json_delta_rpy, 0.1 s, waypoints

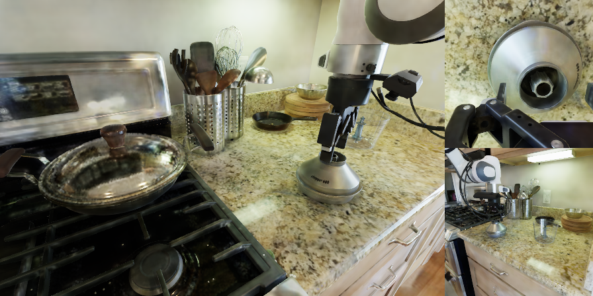R 458 97 91, -3 2 -100, -31 95 3, 86. Camera 205 504 323, 79 -42 -46, -47 -88 -1

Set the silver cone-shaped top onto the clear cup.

{"arm": {"position": {"x": 1.1, "y": -2.6, "z": -2.7}, "rotation": {"roll": -1.3, "pitch": -1.7, "yaw": -0.4}, "grip": 0.98}}
